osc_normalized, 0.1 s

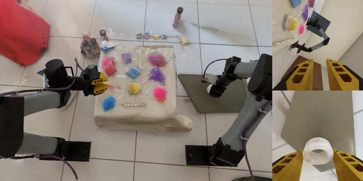R 356 -440 85, -3 -1 -100, 90 -44 -2, 63. L 266 136 377, 7 -100 -5, 50 -1 87, 28. Camera 47 6 962, 31 1 -95, 3 -100 0

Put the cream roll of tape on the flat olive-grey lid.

[0.003, 0.000, -0.040, 0.000, 0.000, 0.000, 0.52, 0.000, 0.000, 0.000, 0.000, 0.000, 0.000, 0.39]
